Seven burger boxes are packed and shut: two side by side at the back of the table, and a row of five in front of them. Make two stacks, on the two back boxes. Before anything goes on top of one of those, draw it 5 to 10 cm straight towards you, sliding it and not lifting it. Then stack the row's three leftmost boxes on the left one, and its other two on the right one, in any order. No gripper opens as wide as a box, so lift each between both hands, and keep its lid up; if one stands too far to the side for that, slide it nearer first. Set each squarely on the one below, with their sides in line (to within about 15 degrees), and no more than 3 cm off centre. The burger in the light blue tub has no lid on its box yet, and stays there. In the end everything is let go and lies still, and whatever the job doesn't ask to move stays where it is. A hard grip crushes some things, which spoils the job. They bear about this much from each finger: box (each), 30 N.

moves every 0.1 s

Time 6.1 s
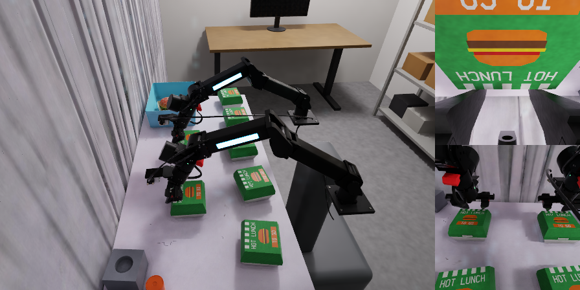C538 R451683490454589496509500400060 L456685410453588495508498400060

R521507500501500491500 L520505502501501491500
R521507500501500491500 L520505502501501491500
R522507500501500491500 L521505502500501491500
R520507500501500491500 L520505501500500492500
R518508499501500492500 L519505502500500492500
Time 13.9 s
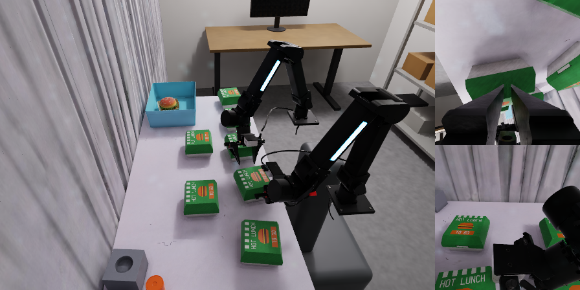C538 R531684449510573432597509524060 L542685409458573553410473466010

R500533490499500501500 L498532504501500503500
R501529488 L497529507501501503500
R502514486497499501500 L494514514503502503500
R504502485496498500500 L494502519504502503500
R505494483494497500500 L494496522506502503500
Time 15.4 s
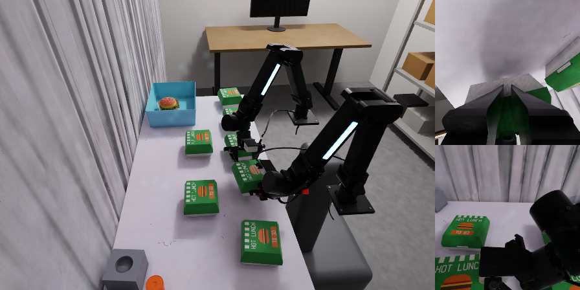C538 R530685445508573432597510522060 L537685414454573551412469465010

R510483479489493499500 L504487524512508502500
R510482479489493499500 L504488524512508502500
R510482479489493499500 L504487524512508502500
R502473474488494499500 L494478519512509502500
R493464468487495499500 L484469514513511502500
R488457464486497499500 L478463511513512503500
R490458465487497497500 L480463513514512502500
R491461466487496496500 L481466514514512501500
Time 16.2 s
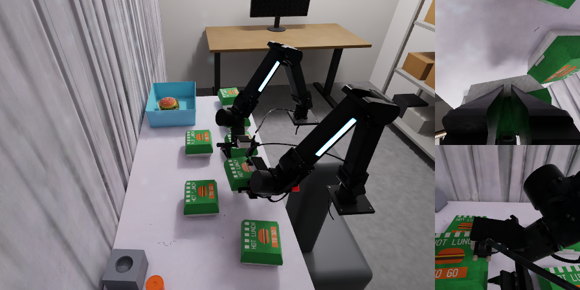C538 R521676439504571429598512517060 L527676408457574552410468470010

R489461466487496497500 L479467515515512501500
R487465466487496497500 L477472516515512500500
R485469466488496497500 L474475517515512501500
R483475467488496497500 L473481519515511500500
R482479469489495498500 L472485521515511500500
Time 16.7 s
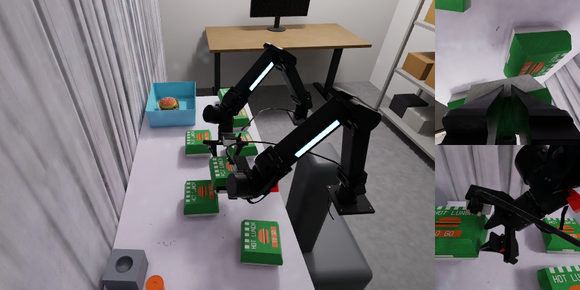C538 R507670433500569427599512511060 L511670402460574555408468476010

R481481469489495498500 L471488523515511500500
R481483469490495499500 L471489524515510500500
R481483468490495499500 L471489524515510500500
R483484469490495499500 L473489525515510500500
R494484472490494499500 L485490528515509500500
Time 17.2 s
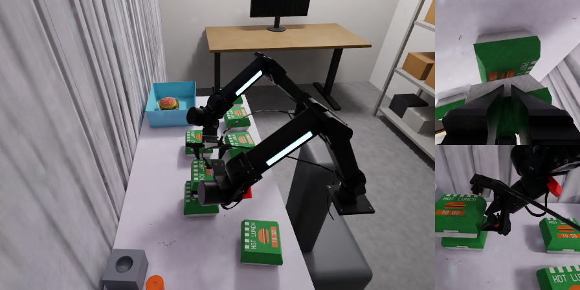C538 R492670429497568427599511506060 L494670398463573557407468480010

R498486473490494499500 L489492530515509499500
R497487472490494499500 L489493530515509499500
R496487472490494500500 L488493530515508499500
R501486473491493499500 L494492531515508499500
R507488475491493500500 L500495533515507499500
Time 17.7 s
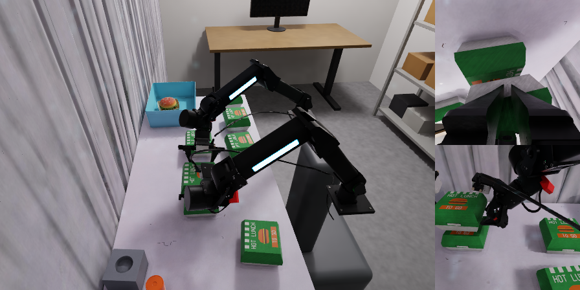C538 R486672427496568427599510504060 L487672396465573558407469482010

R511491476491493500500 L504498534515507499500
R511493476490493501500 L504499534514507499500
R510493475490493501500 L504499533514507500500
R510493475490492501500 L504498533514507500500
R510492475490492501500 L504498533514507500500
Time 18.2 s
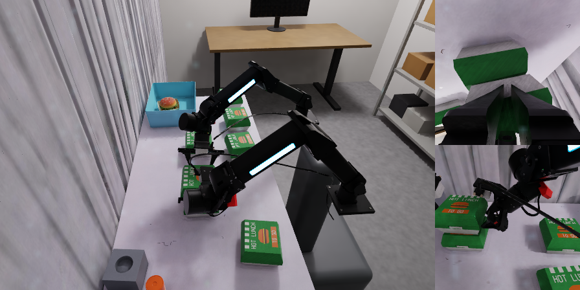C538 R485675427496568427599510504060 L487676396465573559406469483010

R511490475490492501500 L504498533514506500500
R511487475491492501500 L504495533514506500500
R512487476491493501500 L504493532514506500500
R513486476491493501500 L505492532514506499500
R512486476491493501500 L505491533514506499500
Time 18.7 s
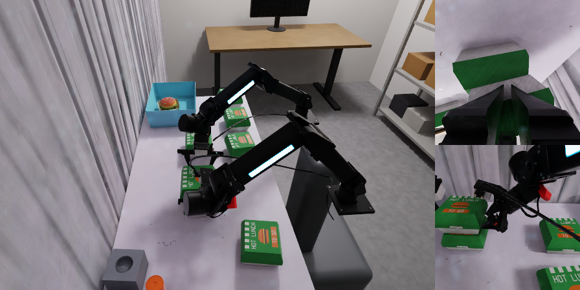C538 R485676427496567426599510504060 L486677396465573559406469483010

R513486477491493501500 L505491532513506499500
R513486477491493501500 L505491532513506499500
R513485477492493501500 L506491532513506499500
R513485477492492500500 L506491532513506499500
R513485477492492500500 L505491532513506499500
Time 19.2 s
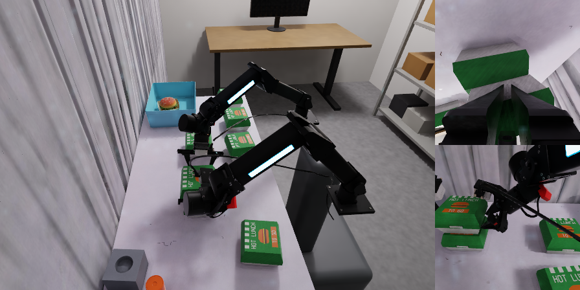C538 R485676427496567426599510504060 L486677396465573559406469483010

R513486477492493500500 L505492532513506499500
R513487477491493501500 L505492532513506499500
R513487477491493501500 L505491532513506499500
R513486477492493501500 L505491532513506499500
R513485477492493500500 L505491532513506499500
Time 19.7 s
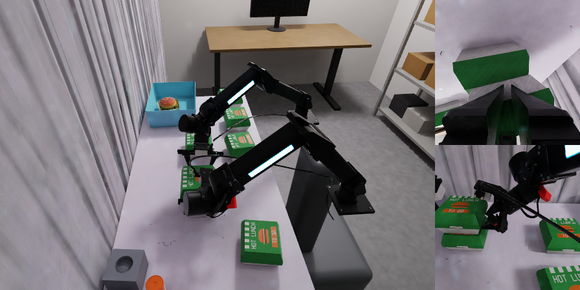C538 R485677427496567426599510504060 L486677396465573559406469483010

R513485477492493500500 L505491532513506500500
R510489490494495500500 L505493519510505499500
R506493502497497499500 L504494506508504499500
R503496513499498499500 L504496493504502499500
R501500521502500499500 L503499479500499500500
R511502522503502499500 L517502481
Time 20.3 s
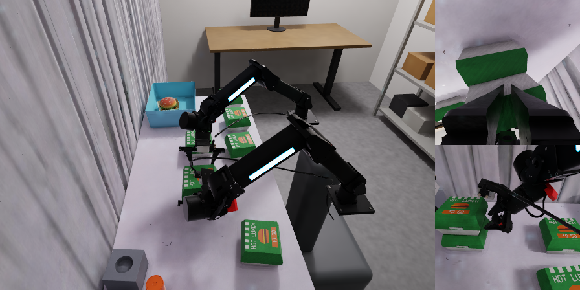C538 R487675431498567426599509505060 L488675393466571562406470483010

R523503518503503500500 L530504489498499498500
R531500509 L537501496
R531497503 L536498498
R531497504 L536499498
R531498505 L537500499
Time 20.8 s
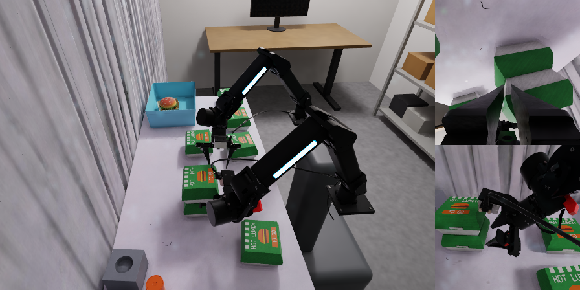C538 R504675436498568427600508505060 L505674391467572561406471483010

R530498509501501501500 L536500503
R528498513 L535500507
R523498522503501501500 L530500516
R519499527504500502500 L526500522499499500500
R511500534505500502500 L518501528
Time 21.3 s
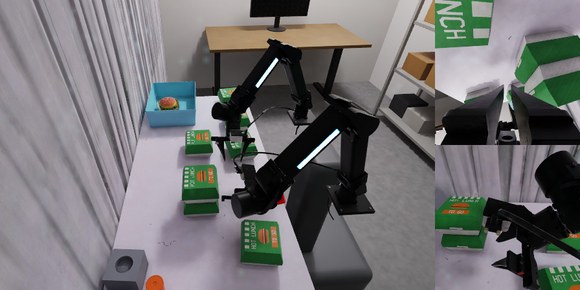C538 R517673444498569428599509506060 L519673398466572561406470483010

R506502538506500501500 L513502530499497499500
R503503540506499501500 L509503531499496499500
R503503540506498501500 L507502531499496499500
R504503540506498501500 L506502531499496499500
R504503540506498501500 L506502531499495499500
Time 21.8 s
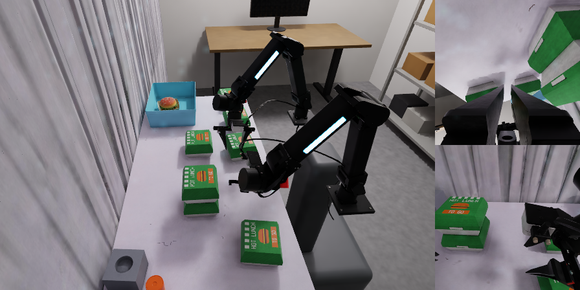C538 R518673462498574433599510508060 L524673415465572560406470480010

R505503540506498501500 L507502531499495499500
R505503540506498500500 L506502530499495499500
R505503540506498500500 L505502530499495499500
R506503540507498500500 L505502531499495500500
R506503540507498500500 L505501531500495500500
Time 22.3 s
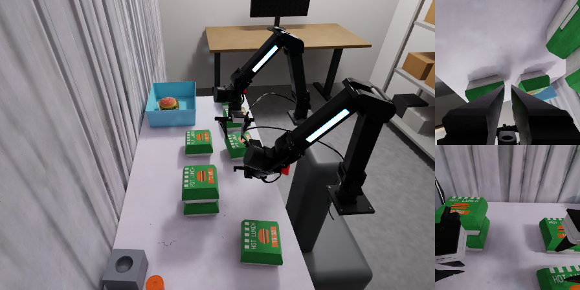C538 R519673479498579438599511511060 L528674431463572558407471477010

R506503540506497500500 L505501531500495500500
R507503541506497500500 L504501530499495500500
R507502541506497499500 L505501530499495500500
R506502526505498499500 L501501517499496500500
R505502523504498499500 L501501515500496501500
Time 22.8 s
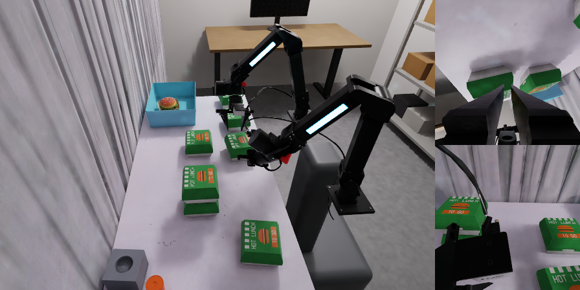C538 R520673495499582443598511515060 L531674444462573557408471474010

R504501522504498500500 L501501516499496501500
R504500526504499500500 L503500519499497501500
R503500516503499500500 L499500510499497501500
R503500514503499499500 L499501507500497501500
R502500513503499499500 L499501508500497500500
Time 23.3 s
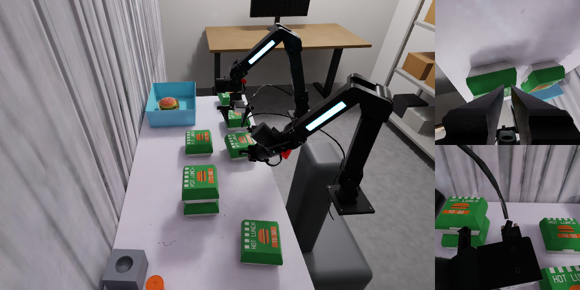C538 R521673502499584446598512516060 L533674451460573556408471472010

R502500515503500499500 L500501509
R503501512 L499501507
R503501511503500499500 L498500506499497501500
R503500511 L498500506499497502500
R503500511 L498499506
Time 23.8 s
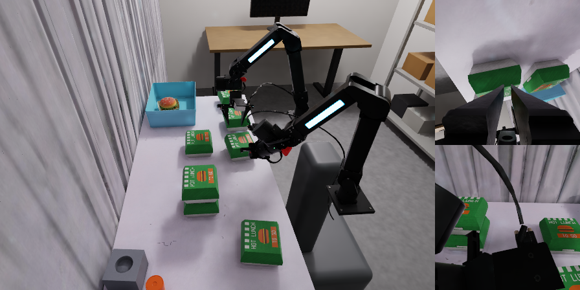C538 R521674507499585448598512517060 L534674455460573555409471471010

R503500511502499499500 L497500505
R502500507 L497501503
R502500504 L497500501
R502500503 L496499499
R502500503 L496499499
R502500503 L496499499
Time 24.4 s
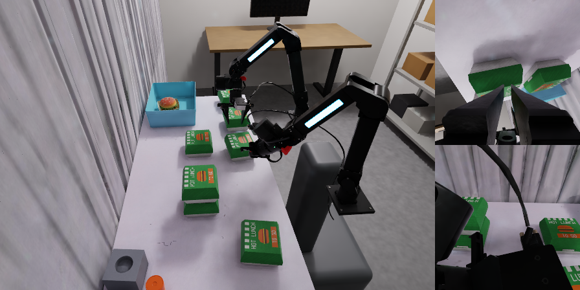C538 R522673508499585448598512518060 L534675456459573555409471471010

R502500503 L496499499
R501500502 L497499499
hold
hold
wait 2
R500515499 L501515500
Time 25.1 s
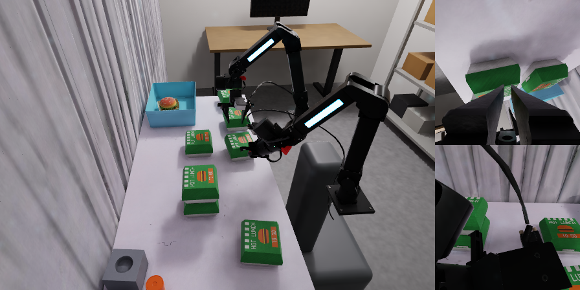C538 R522674509500586449598511518060 L533675456458573554410470470010

R501530498 L501529500
R501539497 L502538499
R500539496 L501537500
R500534491499500501500 L499531504
R501530487497500500500 L498526507502501502500
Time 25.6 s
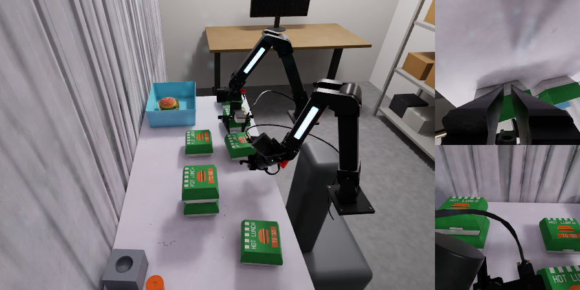C538 R523690507501586449598510518060 L534692456459573554409471470010

R502516481494500500500 L497512511503502502500
R504505477491499499500 L498501514504502502500
R504497474490499499500 L498494517504503502500
R506497473490499498500 L498494516504503501500
R507496472489499498500 L499496515504503500500
